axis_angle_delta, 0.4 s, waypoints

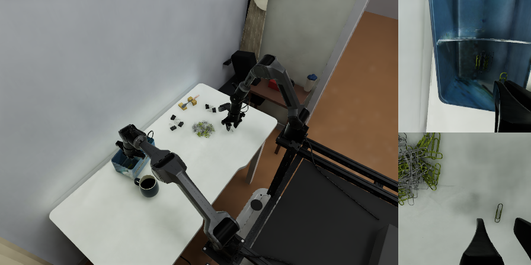R 312 -290 35, 1 5 -100, -41 -91 -5, 42. L 563 220 120, 21 -2 -98, -96 -21 -20, 5. Camera -98 575 1120, 38 -51 -77, -80 -60 0

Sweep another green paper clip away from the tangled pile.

right position: 0.0 0.0 0.0; rotation: -0.09 -0.72 0.69 0.1; gripper: 4.2
left position: 3.1 1.3 0.3; rotation: -0.15 -0.98 -0.13 7.2; gripper: 0.0
